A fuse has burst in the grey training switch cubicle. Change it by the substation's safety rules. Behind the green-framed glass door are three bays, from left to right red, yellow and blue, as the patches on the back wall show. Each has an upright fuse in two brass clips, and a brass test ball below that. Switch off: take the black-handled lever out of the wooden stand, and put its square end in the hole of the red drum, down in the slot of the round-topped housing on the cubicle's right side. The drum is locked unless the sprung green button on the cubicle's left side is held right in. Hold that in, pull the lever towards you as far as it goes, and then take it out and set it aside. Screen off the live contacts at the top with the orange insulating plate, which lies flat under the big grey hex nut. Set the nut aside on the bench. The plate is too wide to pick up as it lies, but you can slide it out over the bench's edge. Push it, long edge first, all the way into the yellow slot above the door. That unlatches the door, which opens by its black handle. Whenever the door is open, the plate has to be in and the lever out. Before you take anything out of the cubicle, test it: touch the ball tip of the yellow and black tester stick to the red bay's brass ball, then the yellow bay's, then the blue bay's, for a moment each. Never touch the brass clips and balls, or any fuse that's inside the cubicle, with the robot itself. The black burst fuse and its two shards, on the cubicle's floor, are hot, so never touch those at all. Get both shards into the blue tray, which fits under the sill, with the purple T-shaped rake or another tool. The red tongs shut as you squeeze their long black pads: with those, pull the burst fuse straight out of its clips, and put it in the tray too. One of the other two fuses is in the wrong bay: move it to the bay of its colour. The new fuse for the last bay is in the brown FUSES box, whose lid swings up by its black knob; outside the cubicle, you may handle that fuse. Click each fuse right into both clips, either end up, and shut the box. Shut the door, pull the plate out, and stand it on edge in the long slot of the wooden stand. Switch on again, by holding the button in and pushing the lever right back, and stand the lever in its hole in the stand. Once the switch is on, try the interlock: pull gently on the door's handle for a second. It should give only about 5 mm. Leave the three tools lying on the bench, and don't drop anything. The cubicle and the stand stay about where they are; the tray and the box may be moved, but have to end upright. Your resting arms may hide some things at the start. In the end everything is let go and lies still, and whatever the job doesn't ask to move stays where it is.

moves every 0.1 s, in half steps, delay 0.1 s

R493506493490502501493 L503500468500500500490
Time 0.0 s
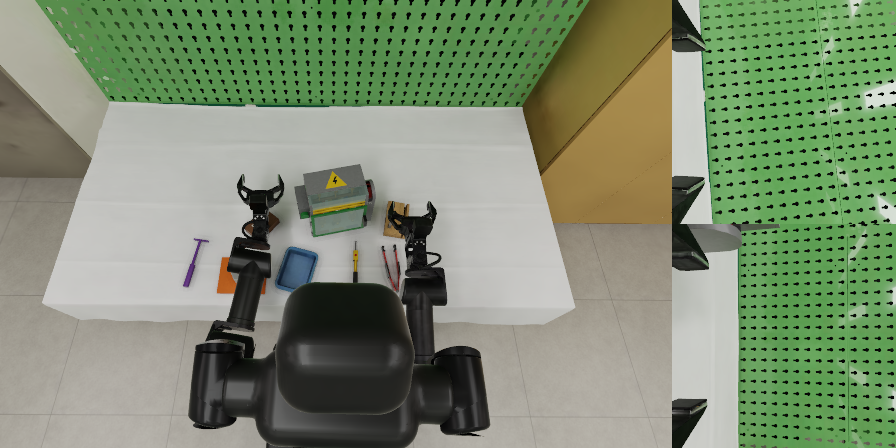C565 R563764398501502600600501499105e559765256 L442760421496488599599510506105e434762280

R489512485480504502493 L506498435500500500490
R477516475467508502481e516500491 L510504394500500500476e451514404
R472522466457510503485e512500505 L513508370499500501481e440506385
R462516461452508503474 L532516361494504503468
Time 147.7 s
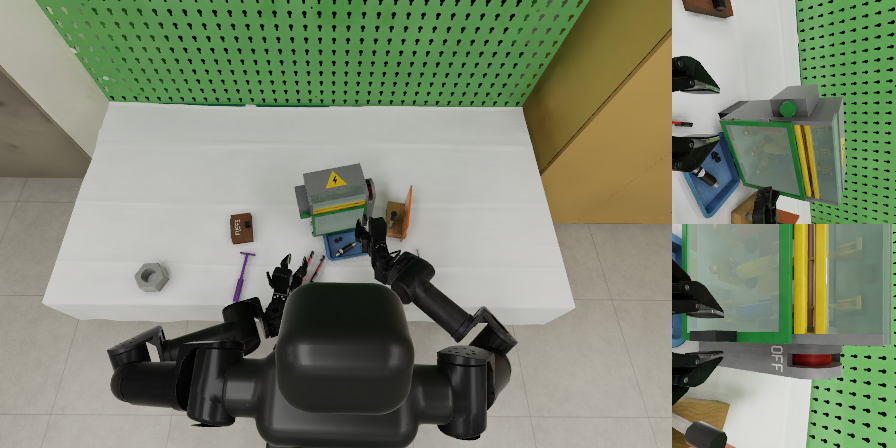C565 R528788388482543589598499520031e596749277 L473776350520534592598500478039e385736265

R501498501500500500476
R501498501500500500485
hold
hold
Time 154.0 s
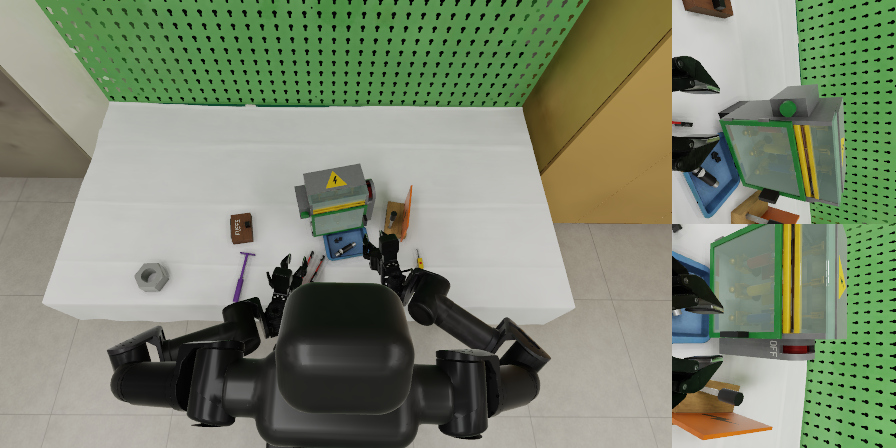C565 R532773368482543589598499520039e610742267 L473776350520534592598500478039e385736265

hold
hold
hold
hold
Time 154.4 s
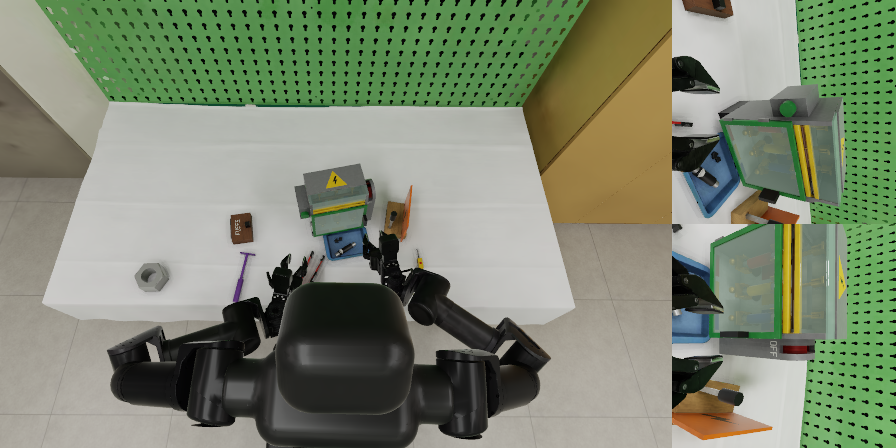C565 R532773368482543589598499521039e610742267 L473776350520534592598500478039e385736265

done
